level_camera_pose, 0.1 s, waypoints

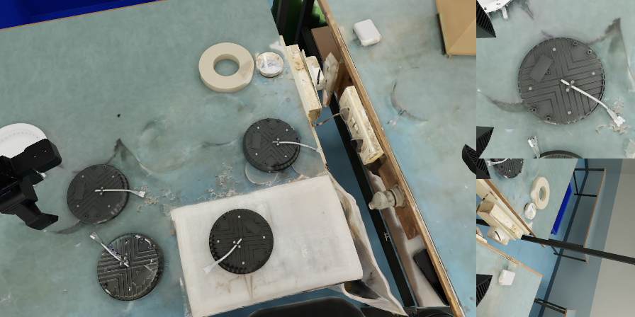R 453 633 316, -61 26 75, 74 -16 66, 94. L -425 803 212, 10 99 7, 50 1 -86, 94. Camera 889, 0 93 37, 100 0 0
R613658329439526575574484566094 L394701303510599507550501414094

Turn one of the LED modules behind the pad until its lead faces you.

R606651339438526574573484566094
